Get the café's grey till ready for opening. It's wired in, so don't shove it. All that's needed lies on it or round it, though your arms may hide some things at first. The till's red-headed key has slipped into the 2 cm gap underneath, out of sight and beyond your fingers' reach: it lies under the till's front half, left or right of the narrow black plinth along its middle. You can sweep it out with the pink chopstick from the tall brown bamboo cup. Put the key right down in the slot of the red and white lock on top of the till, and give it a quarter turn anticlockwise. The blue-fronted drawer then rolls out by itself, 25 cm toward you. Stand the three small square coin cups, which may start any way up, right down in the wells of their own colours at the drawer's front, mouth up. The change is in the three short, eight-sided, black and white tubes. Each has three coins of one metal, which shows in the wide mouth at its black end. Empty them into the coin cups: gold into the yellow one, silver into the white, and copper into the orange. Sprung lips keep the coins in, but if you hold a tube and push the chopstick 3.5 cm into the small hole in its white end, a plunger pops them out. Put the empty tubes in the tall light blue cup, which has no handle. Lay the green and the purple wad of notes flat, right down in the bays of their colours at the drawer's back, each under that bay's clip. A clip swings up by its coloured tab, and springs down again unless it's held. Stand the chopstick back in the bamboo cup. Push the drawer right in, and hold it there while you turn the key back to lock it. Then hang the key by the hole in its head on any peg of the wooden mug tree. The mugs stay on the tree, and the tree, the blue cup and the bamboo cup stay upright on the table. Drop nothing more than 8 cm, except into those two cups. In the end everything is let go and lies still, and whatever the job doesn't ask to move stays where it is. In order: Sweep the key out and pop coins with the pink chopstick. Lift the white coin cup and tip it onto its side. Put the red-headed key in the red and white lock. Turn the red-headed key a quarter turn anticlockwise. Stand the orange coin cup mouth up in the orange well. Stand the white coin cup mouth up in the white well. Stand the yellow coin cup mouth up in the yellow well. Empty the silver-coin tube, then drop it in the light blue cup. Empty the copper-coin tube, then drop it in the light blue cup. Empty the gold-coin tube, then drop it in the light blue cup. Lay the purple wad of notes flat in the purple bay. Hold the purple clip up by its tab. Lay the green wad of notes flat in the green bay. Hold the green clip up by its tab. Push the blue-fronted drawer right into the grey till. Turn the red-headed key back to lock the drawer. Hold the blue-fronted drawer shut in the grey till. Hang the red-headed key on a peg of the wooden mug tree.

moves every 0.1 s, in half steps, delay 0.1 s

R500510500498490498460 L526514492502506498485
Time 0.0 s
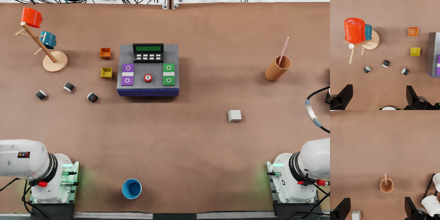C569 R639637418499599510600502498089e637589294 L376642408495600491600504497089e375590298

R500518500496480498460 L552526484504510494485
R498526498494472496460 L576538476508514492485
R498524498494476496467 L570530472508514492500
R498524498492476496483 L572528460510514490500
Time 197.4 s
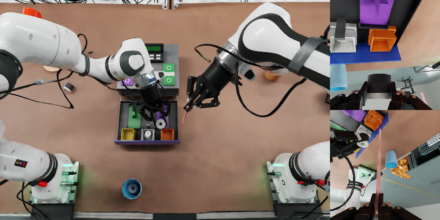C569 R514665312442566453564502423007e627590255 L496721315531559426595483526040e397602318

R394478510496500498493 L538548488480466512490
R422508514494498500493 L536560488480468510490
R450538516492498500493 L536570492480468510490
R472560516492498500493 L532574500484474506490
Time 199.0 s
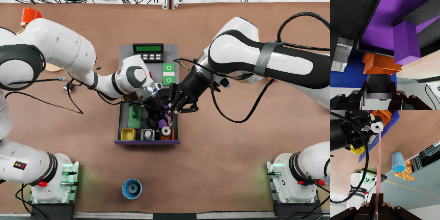C569 R502678313442567453563500422007e622589269 L501739312542554426588498548040e402612328

R484512502 L502496502
R484510502 L500494500
R484508502 L498496498
R486506500 L496496498
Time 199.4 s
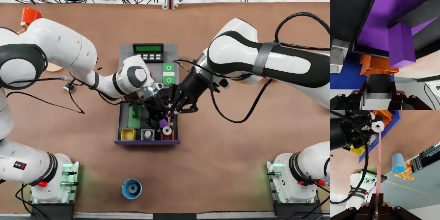C569 R501679313442567453563500422007e622589271 L502739313542553426587497548040e403613329

R488502502 L496496498
R490496502 L496496498
R492494502 L496496498
R496494502 L496496498
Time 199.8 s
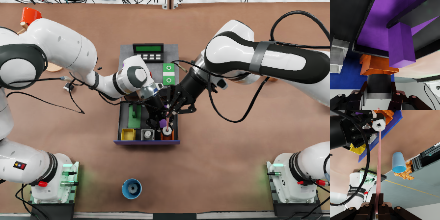C569 R500680313442566452564500423007e622588273 L502739313542553426588497548040e403613329

L496496498
L496496498
R504502498 L496496498
R504502498 L496496498
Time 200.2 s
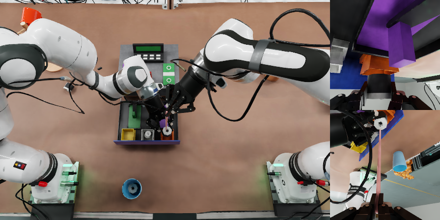C569 R499679314442565452564500423007e621588274 L502739313542553426588497548040e403613329

R504502500 L496496498
R504500500 L494498498
L494498498
L494500498
hold
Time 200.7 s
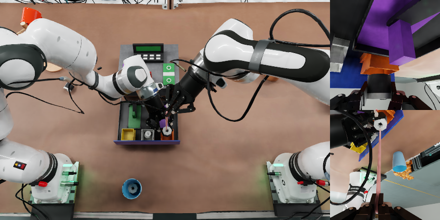C569 R499680314442566452564501424007e621588274 L502738313542553426588497548040e403613329

hold
hold
hold
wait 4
R504506500
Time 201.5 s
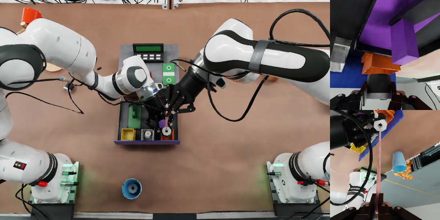C569 R499680314442566452564500423007e621588274 L501738312542553426588497548040e403613329

R504510502
R504514502
R502516504
R500520504
R498524504
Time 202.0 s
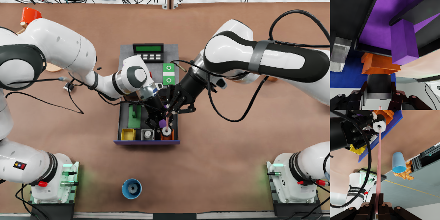C569 R500681314442566452564500423007e621588274 L501738312542553426588497548040e403613329

R498522502
R496524502
R494526500
R492526500
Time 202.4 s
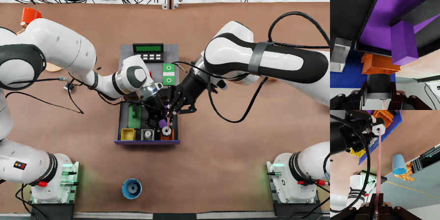C569 R501683314443567453563499422007e621588274 L501738313542553427588497548040e402613329

R490528500
R492532500
R492534498 L504498498
R494538498 L504496498
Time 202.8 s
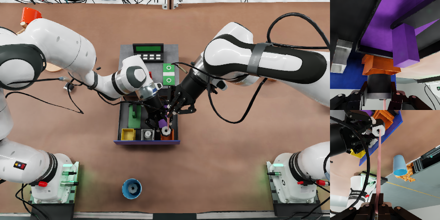C569 R500683314442567453563499422007e621588275 L501739313542554427587498548040e402613329

R494542498 L506496498
R500500500500500500493 L506494498
L506492498
L506492498
L506494498
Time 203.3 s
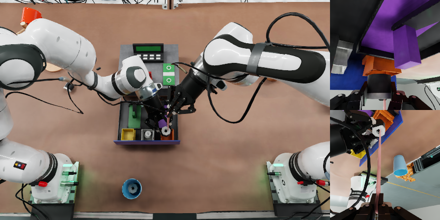C569 R500684315442567453562499422007e621589275 L501739313542554427587498549040e402613329

R498494498 L506494498
R496488496 L506496498
R496482494 L504496498
R496480494
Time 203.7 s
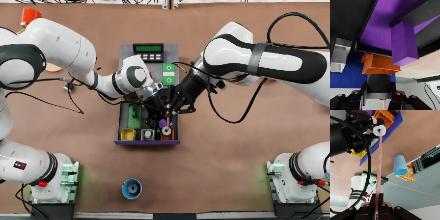C569 R500683315442567454562499422007e621588274 L501738313542553426588497548040e402613329

R496484494
R498488494 L496508502
R498488494 L494510502
R498490494 L494510502
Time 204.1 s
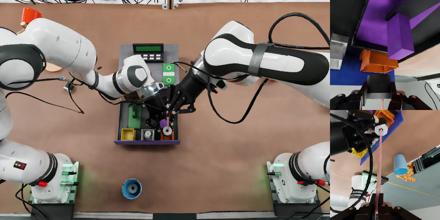C569 R500682314442567454562500422007e622588273 L502737312542552426588497547040e402613329

R498490494 L494510502
R498490494 L494510502
R498490496 L494510502
R498492498 L496510502
R498496500 L498508502
L500504500
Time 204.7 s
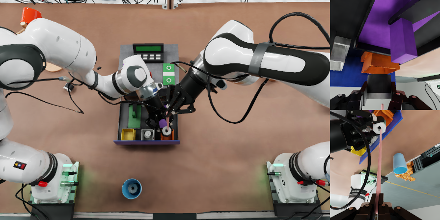C569 R500681314442567453563499422007e622588273 L501738313542553426588497548040e402613329

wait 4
R496504500
R494506502
R490508504
R486510506
R486516506
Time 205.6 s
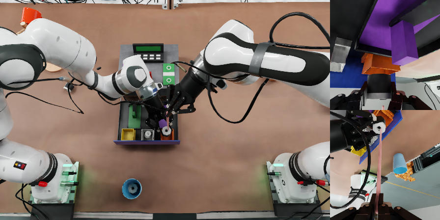C569 R500681314443567453563499422007e622588273 L501738313542553426588498548040e402613329

R484522504
R484524504
R484528506
R486532506
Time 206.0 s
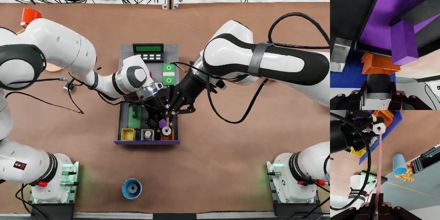C569 R500681314443568453563499422007e621588274 L501738313542553426588498548040e402613329

R486530504
R488532504
R488534502
R490534502
